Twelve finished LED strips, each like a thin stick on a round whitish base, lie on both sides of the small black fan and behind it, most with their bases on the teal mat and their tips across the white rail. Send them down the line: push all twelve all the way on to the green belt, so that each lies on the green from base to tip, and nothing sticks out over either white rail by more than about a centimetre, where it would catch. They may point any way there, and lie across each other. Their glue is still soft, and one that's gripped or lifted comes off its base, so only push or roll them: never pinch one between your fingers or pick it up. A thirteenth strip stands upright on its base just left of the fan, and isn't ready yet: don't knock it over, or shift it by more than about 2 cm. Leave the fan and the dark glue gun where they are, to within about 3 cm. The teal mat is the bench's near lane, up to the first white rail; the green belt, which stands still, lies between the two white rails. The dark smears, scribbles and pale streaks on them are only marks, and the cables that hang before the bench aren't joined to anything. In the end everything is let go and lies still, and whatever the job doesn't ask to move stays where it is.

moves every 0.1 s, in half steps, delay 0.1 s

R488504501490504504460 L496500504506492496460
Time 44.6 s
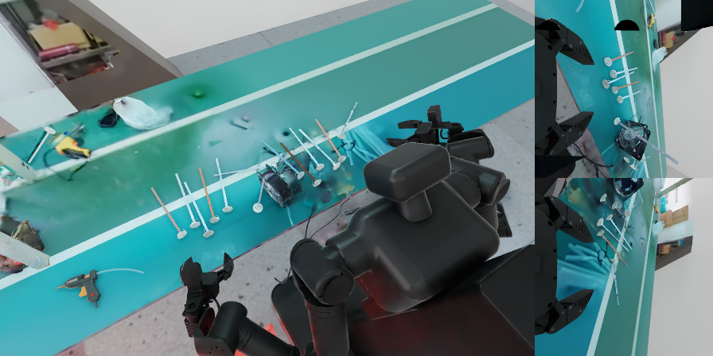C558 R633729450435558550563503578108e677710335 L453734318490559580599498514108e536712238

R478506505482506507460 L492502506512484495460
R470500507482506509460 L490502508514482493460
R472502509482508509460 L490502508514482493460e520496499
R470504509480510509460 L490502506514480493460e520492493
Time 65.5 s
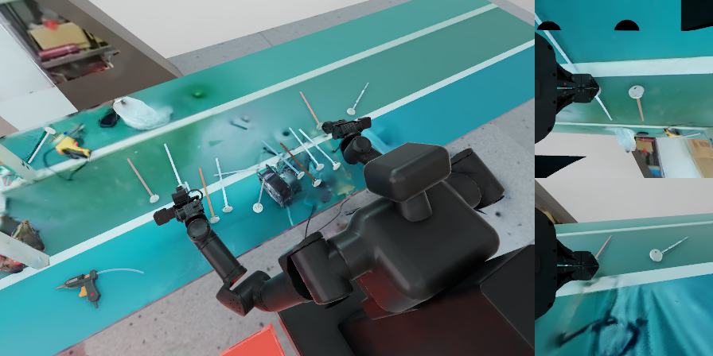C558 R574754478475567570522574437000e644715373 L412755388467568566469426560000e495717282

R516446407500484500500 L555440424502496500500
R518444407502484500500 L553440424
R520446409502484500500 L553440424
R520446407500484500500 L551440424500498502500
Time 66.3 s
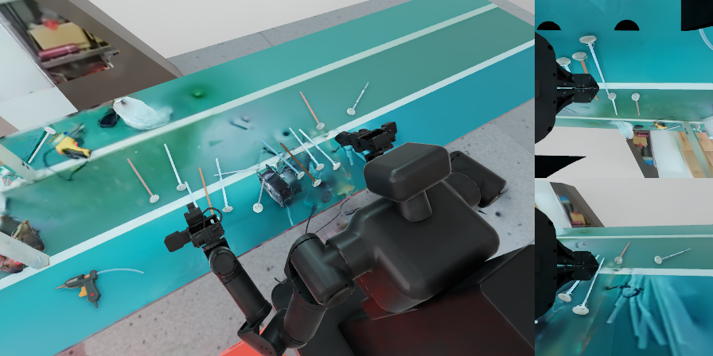C558 R580730441460567563535574443000e668713359 L434731358464567565467426559000e513720258

R505492482 L509486484
hold
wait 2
R502508490 L506506492
R505516482 L511516484
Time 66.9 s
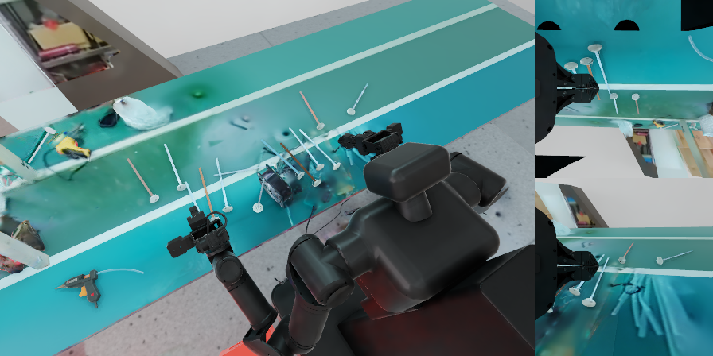C558 R581730439460567562536574444000e672712356 L435730355463567565468426559000e517719253

R505522478 L513522483
R503524476 L513522483e510484462
R503524476 L513520481e506478458
R503524476498502500500 L515524481
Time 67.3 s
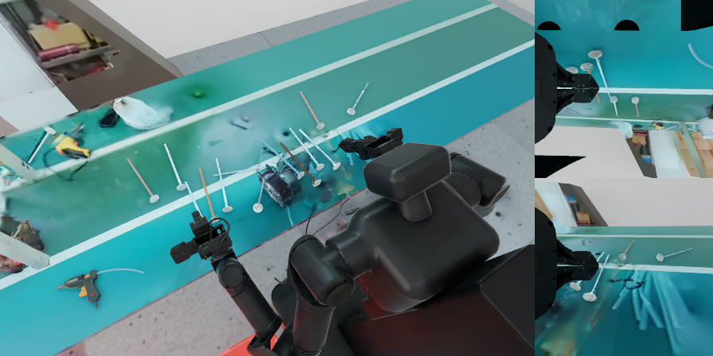C558 R582734435460567563536575444000e673712353 L437734352463567565467426558000e520718249

R503522478 L513520485
R501520476 L513520485
R503522476 L513520483e507480466
R503524476 L513522481e504476460
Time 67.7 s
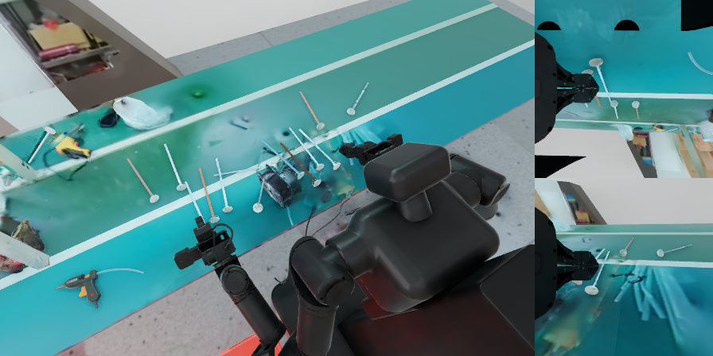C558 R583738431460567563536574443000e675711348 L440738348463567565467425558000e523715244

R503524476 L515522481
R503522476 L515522483
R503524476 L515522483
R503520478500502500500e501500470 L511520482e503478472
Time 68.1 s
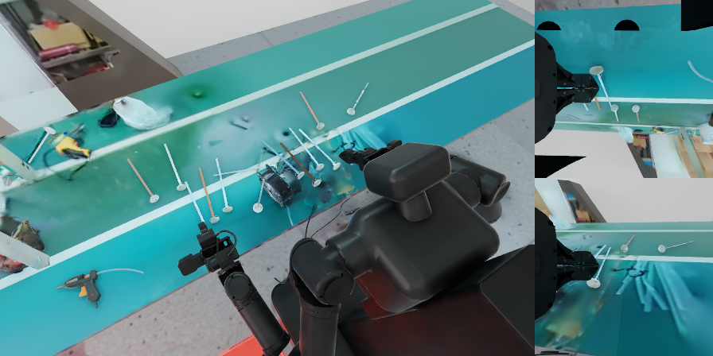C558 R584742427460567563536574444000e676711344 L442742345463567565468426558000e525711238

R505522478e501500468 L511520482e499474468
R503524476 L515522483
R503526474 L517522483
R503524474 L515522483
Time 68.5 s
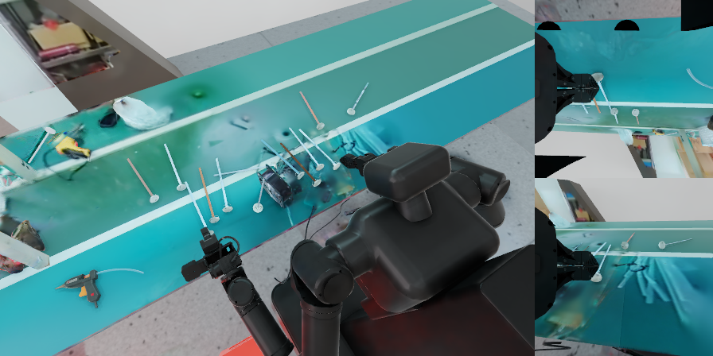C558 R585745423461567564535575444000e677710339 L444746341463567565468426558000e527708233

R505524476 L513524481e503476474
R505524476 L511524480e499472472
R503522478 L513524481
R501526488 L506526492
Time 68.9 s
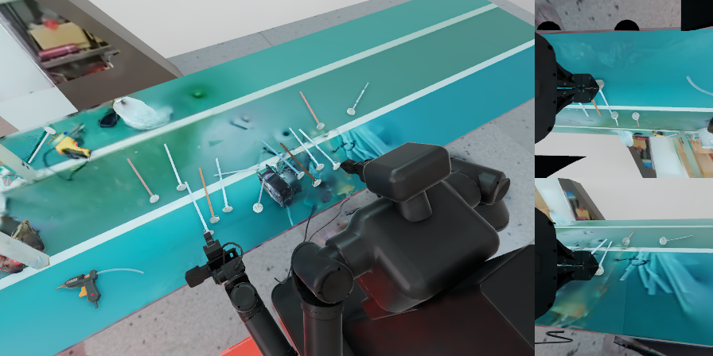C558 R585750419461567563536574443000e678709336 L446750338463567565468425558000e528705230

R498528500 L500532502
R496532504 L500532508
R494530504 L500530510e480498499
R494522502 L498522508e478494495
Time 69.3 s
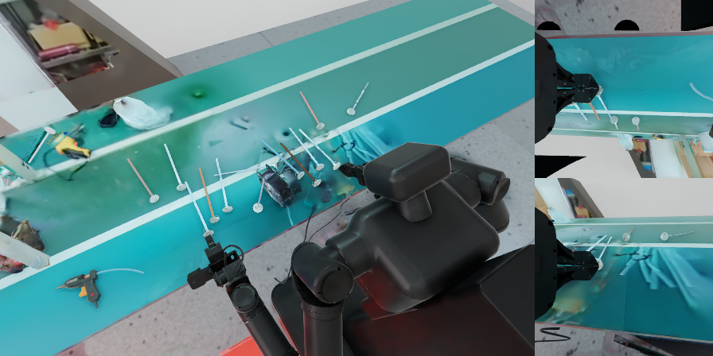C558 R585755420461567563535574443000e677710335 L446755339463567565468425558000e527705230

R490512510e484510497 L496516512
R485506519 L491512520
R485504527 L487508527
R485504527 L485508527
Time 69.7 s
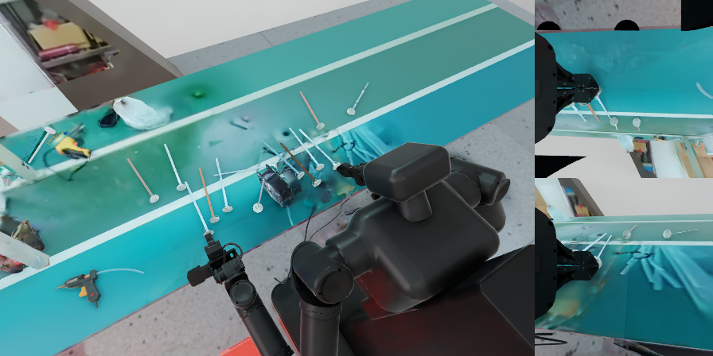C558 R583758423461567563536574443000e674712336 L444758342464567565467426559000e523706232

R485504527 L485506525
R489502518 L489504518
R489500518 L489504518
R485502519 L487504521
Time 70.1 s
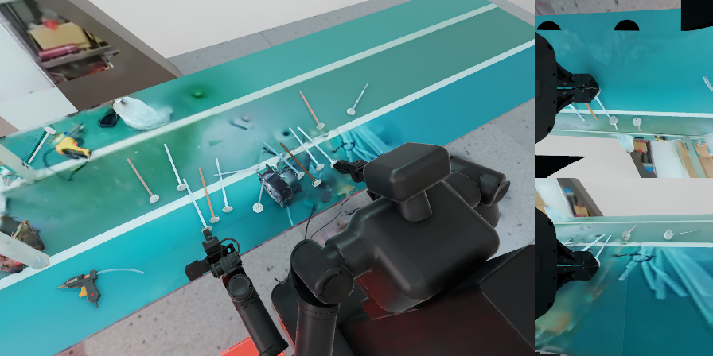C558 R581758427461567563536574443000e671714339 L442759346464567565467426559000e520709236

R483500523 L485500527
R483498525 L485500527
R483498525 L485500527
R485498525 L485502527
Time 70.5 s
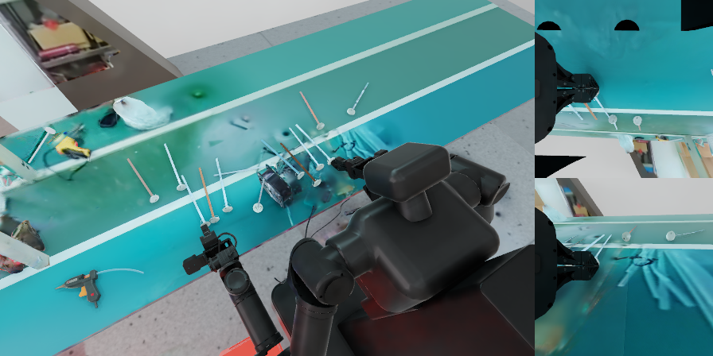C558 R577759432461567563536574443000e668716342 L439759351464567565467426559000e516711239

R485498523 L485500527
R485498523e476510507 L485500525
R485498523e476510507 L485500525
R487498525 L485502525
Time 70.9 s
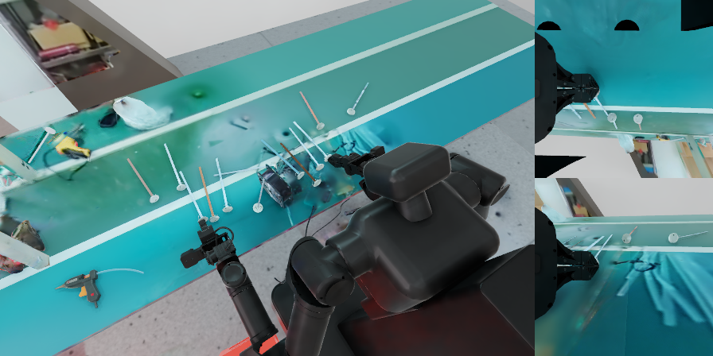C558 R575759436461567563536574443000e664717345 L436758356464567565467426558000e513713244

R485498525 L485502525
R483498523 L485502525
R483500523 L485500527
R483500523 L485500527
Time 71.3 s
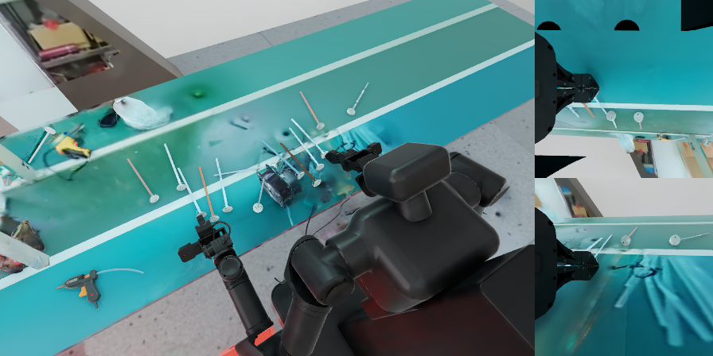C558 R572759441461567563535574443000e660719348 L434759362464567565467426559000e509715248

R483498523 L483500527
R485498521 L485502523
R485498521 L485500523
R483500523 L485502525
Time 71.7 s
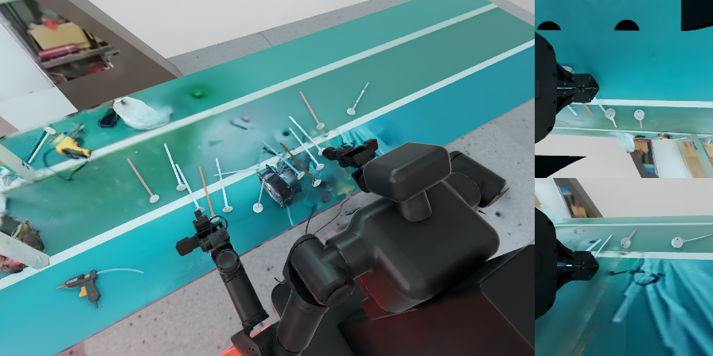C558 R569759445461567563536574443000e657719352 L431759366464567565467426558000e506716253

R483500523 L483500527
R483500523 L483500525
R483498523 L483500525
R481498523 L485502525
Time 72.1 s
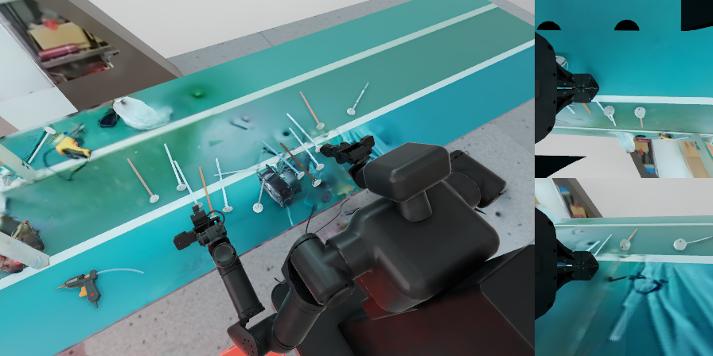C558 R567759450461567563535574443000e653720355 L428759372464567565467426558000e503717258

R481498523 L485502527
R483500519 L485500525
R483500519 L483500523
R483500521 L483500523
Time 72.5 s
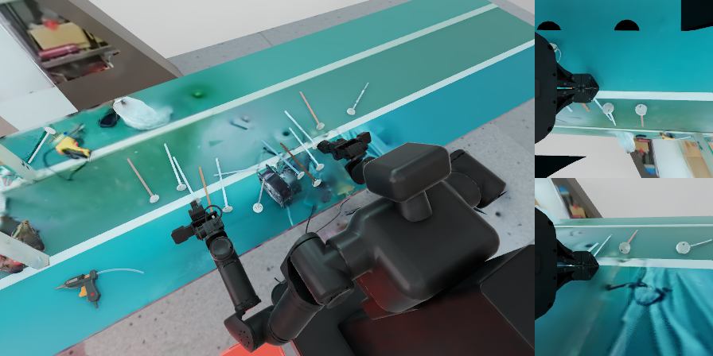C558 R564759455461567563535574443000e650720359 L425759377464567565467426558000e501717264

R481498523 L485500525e493506532
R481498523 L485500527e493506534
R481498521 L487502527
R481498521 L485502527
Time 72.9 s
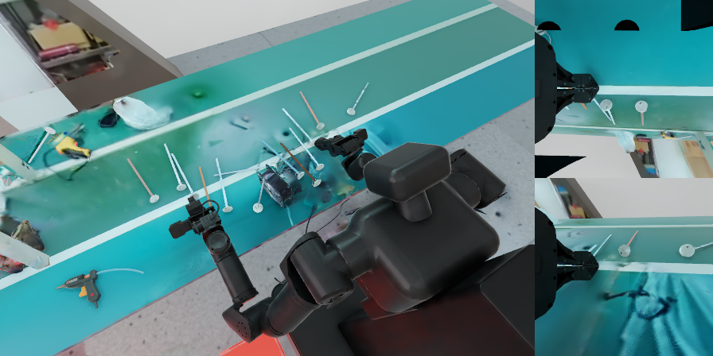C558 R561759460461567563535574443000e646719363 L422759382463567565467426558000e498718269

R481498523e487492527 L487502527
R481498521e489492528 L487500525
R485498523 L487500525
R485498523 L485500527
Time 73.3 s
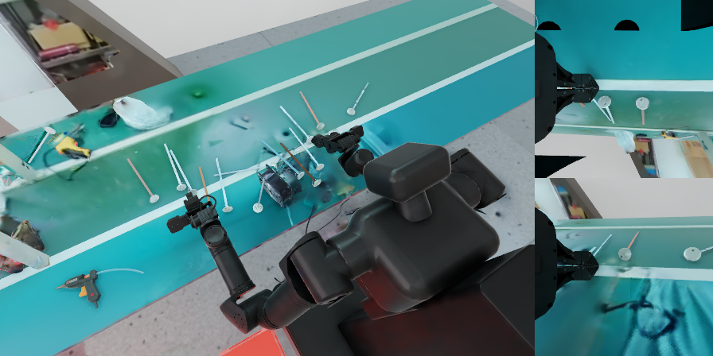C558 R558759464461567563535574443000e643718367 L419759387464567565467426559000e496718275

R483498523 L485500527
R481498523 L485500527
R481498521 L485500527
R481498521 L485500527
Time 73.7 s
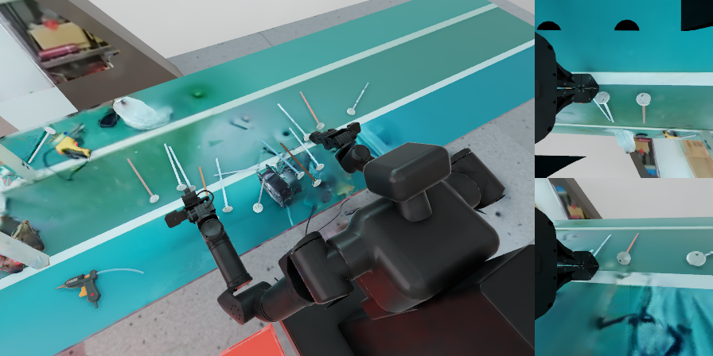C558 R556759469461567563535574443000e640717370 L416759392464567565467426559000e494717280

R481498523 L487500527
R481500521e487488527 L489500526
R497472472498504506500e516500497 L521474485500504500500
R515446425496504510500 L550450444500508500500
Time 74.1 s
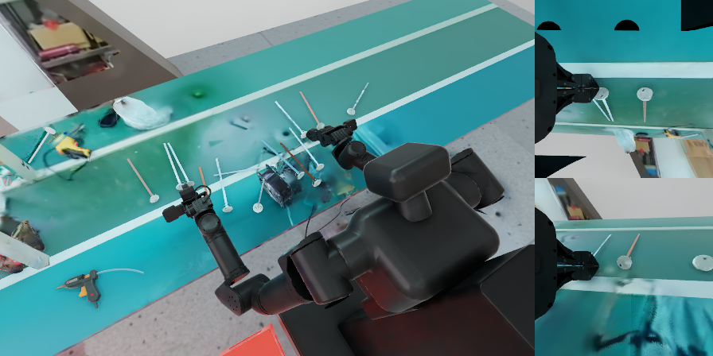C558 R554757471461567563533574442000e639717371 L416757395465567565468426559000e493716280

R516440399493502514500 L559438420500510500500
R522442399493504514500 L559436418500510502500
R524438401493506514500 L561436420500512502500e542500416
R522440401491504514500 L563438423500512502500e545496422
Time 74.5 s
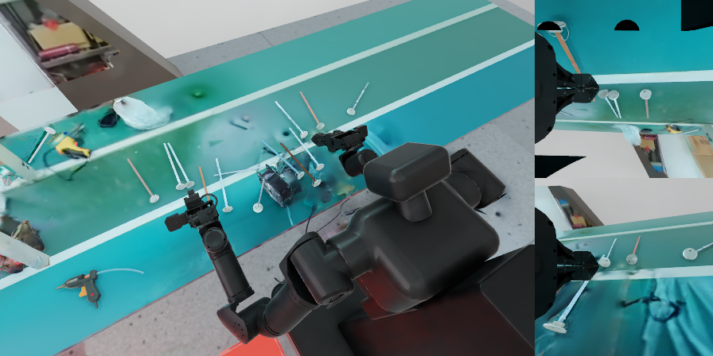C558 R558744451457566561524574437000e647719363 L429745379470568567472426562000e498716263

R520440401493504514500 L559436422502510502500
R520440399493504514500 L561436420500510502500
R509468436494502508500 L536462451
R499492478 L509488484
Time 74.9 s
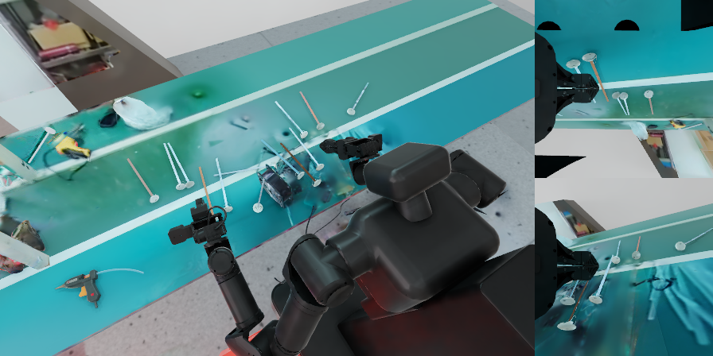C558 R562733433454566560517572433000e651720354 L439733365473567569476426563000e505714251

hold
hold
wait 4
R502508492 L506508494
R503516482 L510516488
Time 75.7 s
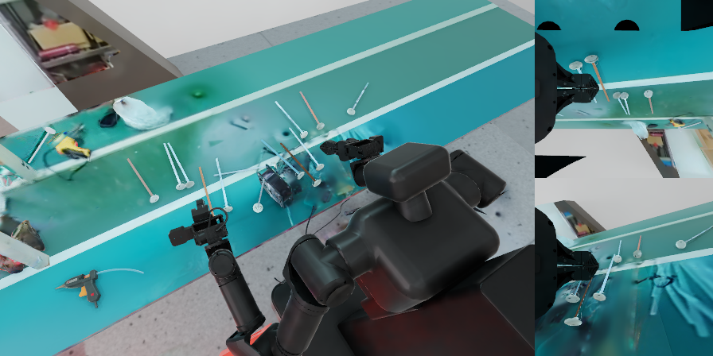C558 R562734433454565560516573433000e652721353 L440734365474567569477426563000e506714249

R505524476 L515522485
R505524476 L513520485
R505524476500502500500 L515520485
R505518482 L510514488
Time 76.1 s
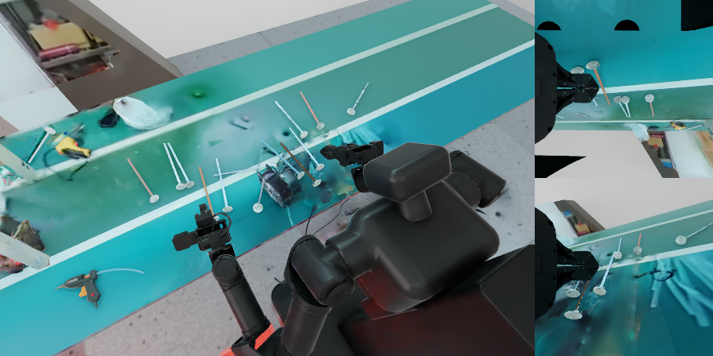C558 R563738429454565561516573434000e654721349 L442738362474567569476426563000e510714246

R503520480e514496495 L510516490
R505520480e516496495 L510516488
R505522476 L515520485
R505522476498502500500 L513520485
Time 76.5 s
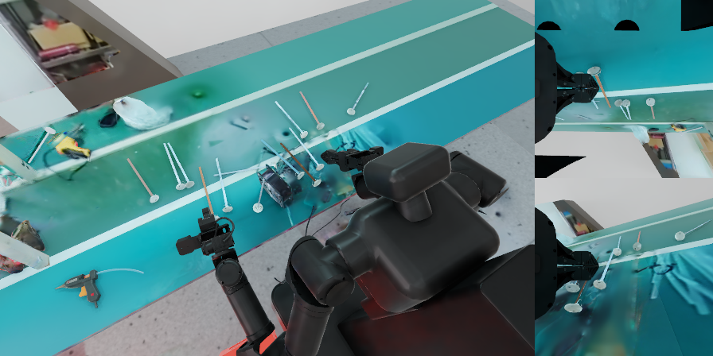C558 R563741425454565561516573433000e656720346 L445742359474567569476426563000e513713244

R507524476 L513520487
R503520480 L510516488
R505520480 L510516488500498500500
R505520480 L512518489
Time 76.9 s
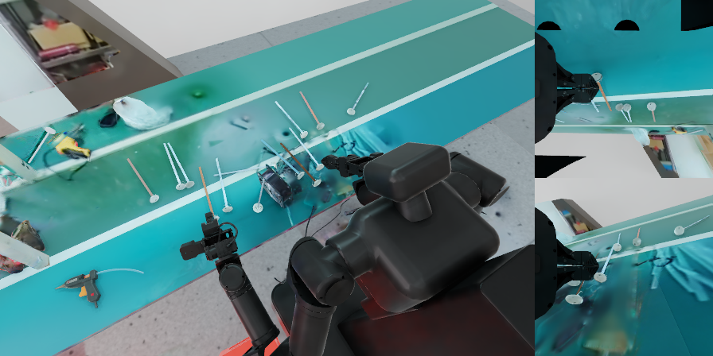C558 R564745422455565561515573433000e657720342 L447745357473567569476426563000e517713242

R505524476500502500500 L515520487
R505524476 L515520487
R505526474e512496491 L515520487
R505520480e512496501 L512516489
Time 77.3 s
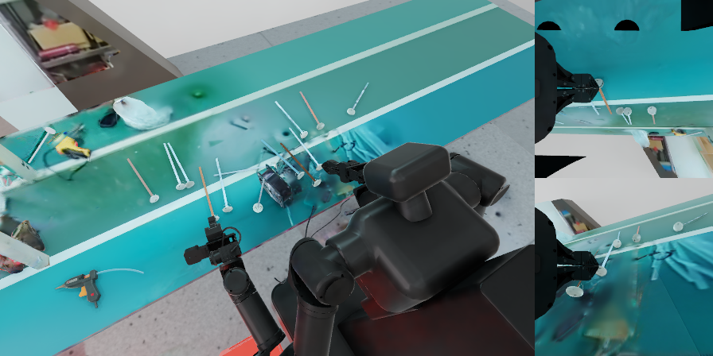C558 R565749418455565562513573433000e659719339 L449749354473567569476426562000e520712240

R502524492 L506522498
R498528502 L500526506
R500532506 L498530508e488500501
R500530508 L498528508e488498501
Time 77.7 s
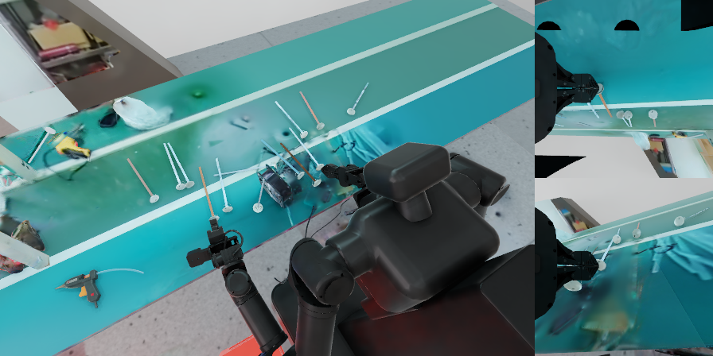C558 R564754417455565561514573433000e660719339 L450754355473567569476425562000e521712239

R502520506 L498522504
R497512514 L495514514
R491508522 L489508524
R489504530 L489506530
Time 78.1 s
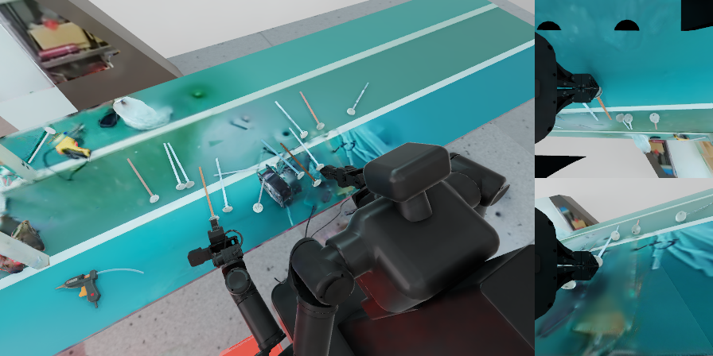C558 R564757419455565561514572433000e659719340 L449757357473567569476426562000e519713241

R489504530 L487506527
R489504532 L489506530
R491502522 L491504520
R491498522 L491502520
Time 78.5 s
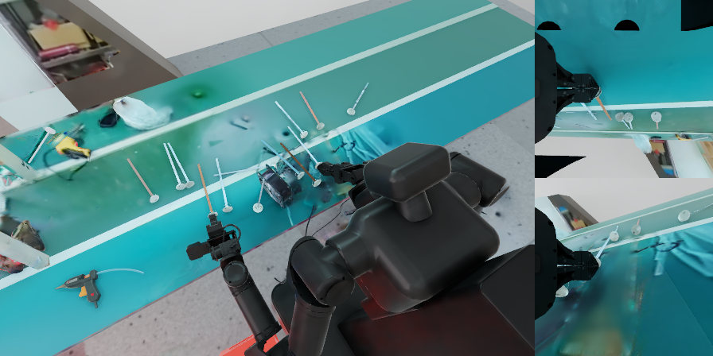C558 R562758424455565561514573433000e657720344 L447758362473567569476426562000e516715246

R489500524 L487502523
R489498530e487502531 L487500527
R489498530e487502531 L489500528
R489498530 L487500529
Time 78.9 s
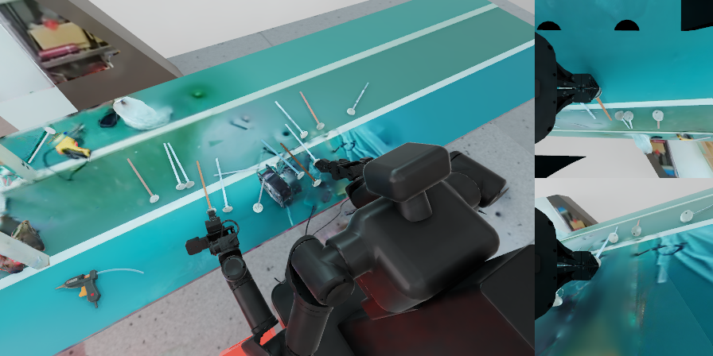C558 R559758429455565561514573433000e654721347 L445759367473567569476426562000e514717250

R489500528 L487500529
R489498530 L487498529
R489498528 L487500527
R489498528 L487500527
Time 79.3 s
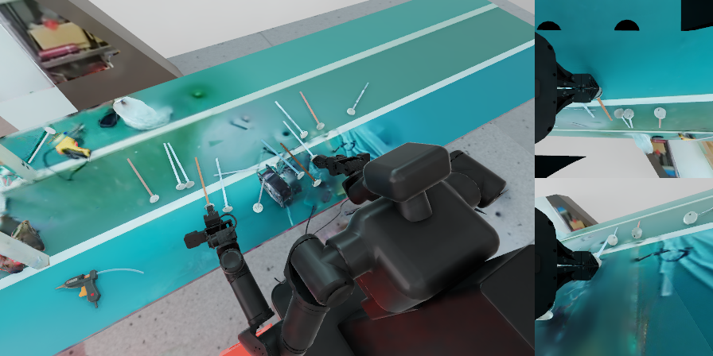C558 R557759434455565561514573433000e651721351 L443759373473567569476426562000e511718255

R489500528 L487500527
R489498530 L487498527
R487498529e485496531 L487498527
R487498529e487496531 L487500527
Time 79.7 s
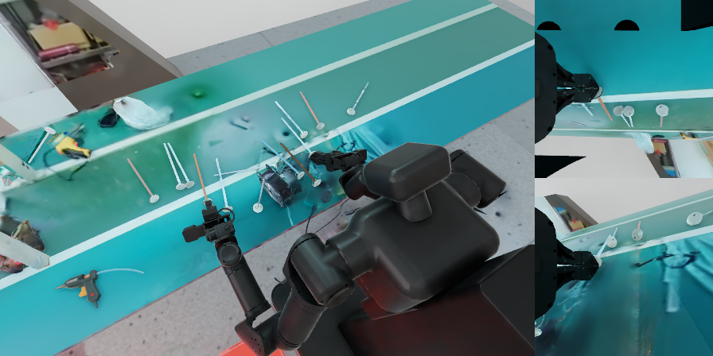C558 R554759440455565561514572432000e648721355 L441759378473567569476426562000e508719260

R489498530 L487500529
R489498530 L487500529
R489498530 L487500527
R489496530 L487500525
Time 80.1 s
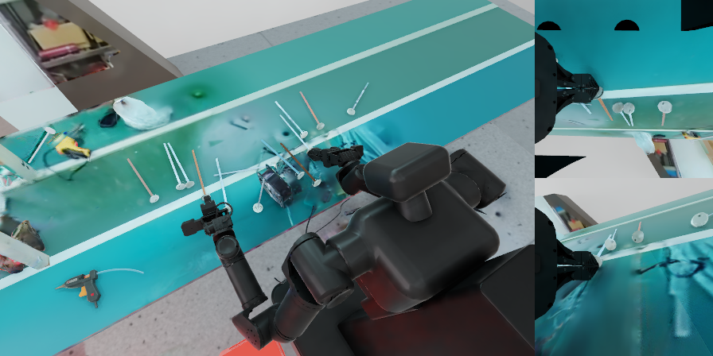C558 R552759445455565561514573433000e646720360 L439759384473567569476426562000e505720265

R489498530 L487500525
R487498529 L487498527
R489498530 L487500527
R489496530e487492529 L487500529
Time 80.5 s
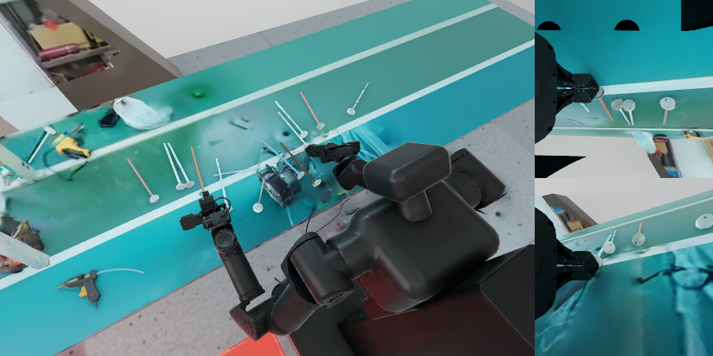C558 R549759450455565561514573433000e642720364 L437759389473567569476426562000e503720270

R489496530e487490531 L487500529
R489496530 L487498529
R489500528 L487498525
R487500527 L489500528
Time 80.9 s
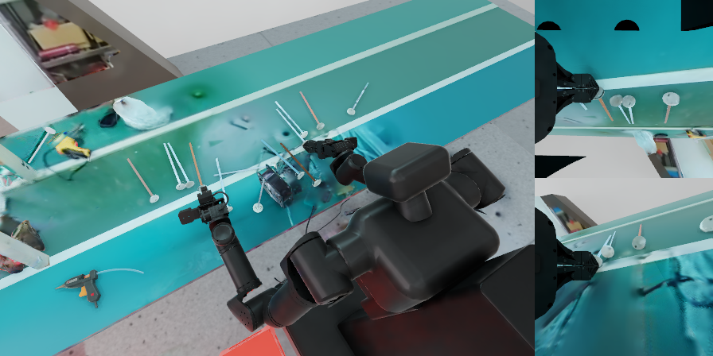C558 R547759455455565561514573433000e640718368 L434759394473567569476426562000e501720276

R489498528 L489500528
R489496530 L489498530
R489496530 L487498529
R487496529 L489500532e498500536
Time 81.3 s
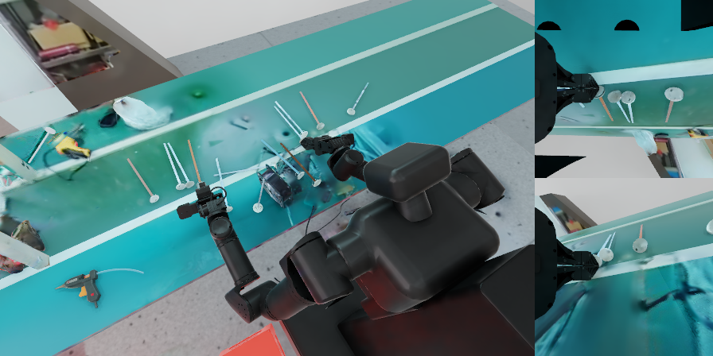C558 R545759461455565561514573433000e637717371 L432759400473567569476426562000e499720281

R487498529e487486527 L491500530e498500536
R489498530e487486529 L489498530
R491496530 L487498527
R505472478502498494500 L514474495500502500500
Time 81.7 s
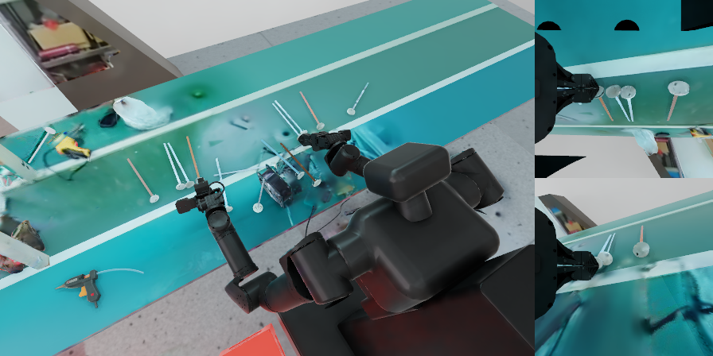C558 R542759466456565561514573433000e636716375 L430759405473567569476426562000e498720285

R517448427504494490500 L536450459500504500500
R518440401506490492500 L542436442502506500500
R522444399506490492500 L541434440500506502500
R522442399504490490500 L543434440
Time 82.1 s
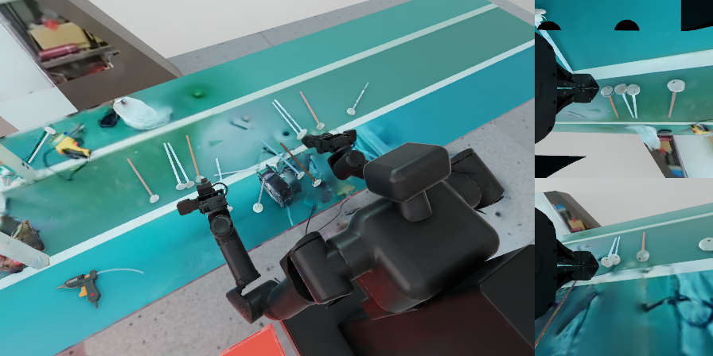C558 R547747450458566562522574436000e641716373 L438748396476568570478426564000e501720277

R520442401504490490500 L544434442502506502500
R520440403506490490500e521506479 L543436440502506500500
R520442401504490490500e515512469 L541436438500506502500e526500453
R520444399502490492500 L542434442e528498457
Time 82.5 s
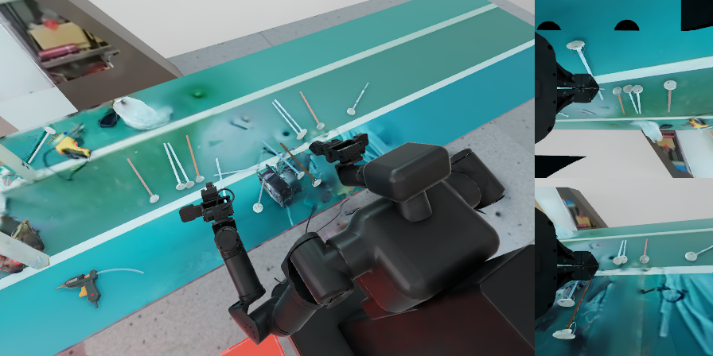C558 R552734431459567562531574441000e646717370 L447736384479567571480426564000e505720266

R520442401504490492500 L544436442500504502500
R510468440502494494500e502514462 L525460465
R499492478e497510472 L504486488
R502502498
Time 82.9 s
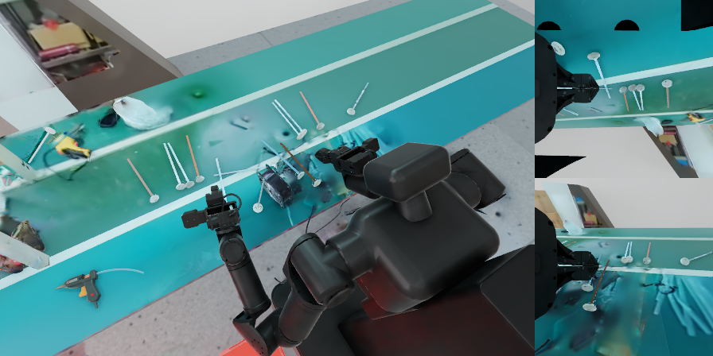C558 R554727418459567562537574444000e646719365 L453728376480567571482426565000e508720260

hold
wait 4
R502508492 L504508496
R505516484 L506516490
R507524478e512512446 L508522488
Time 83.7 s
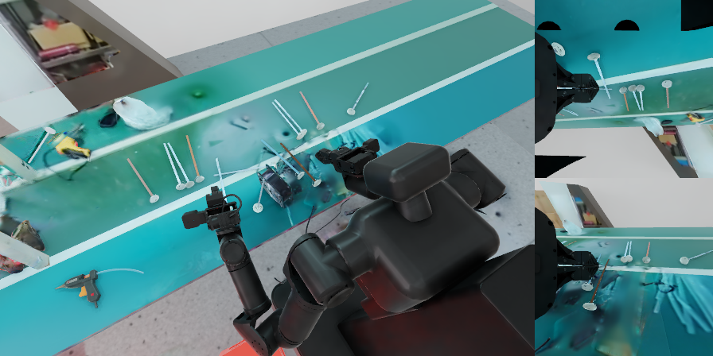C558 R555728417460567562536574444000e647720361 L453729376480567571482426565000e509719259

R507524476e511514436 L508522488
R509528474 L508522488
R507524478 L509522486
R505524478 L509522486
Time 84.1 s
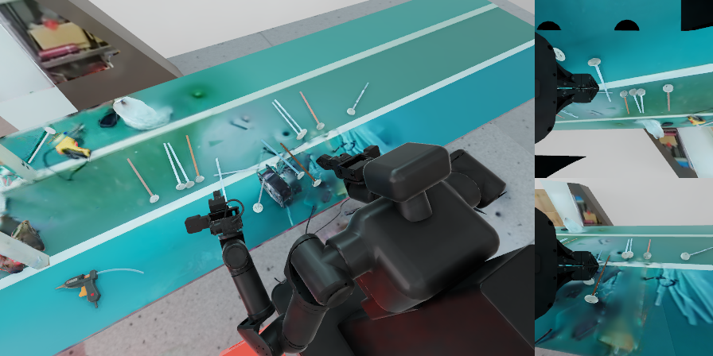C558 R556733413459567562536574444000e649721353 L455733373480567571482426565000e512719256

R505518482e508504458 L506516492
R505520482e508504452 L506516492
R507522480 L508518490
R507524478 L509524486500498498500
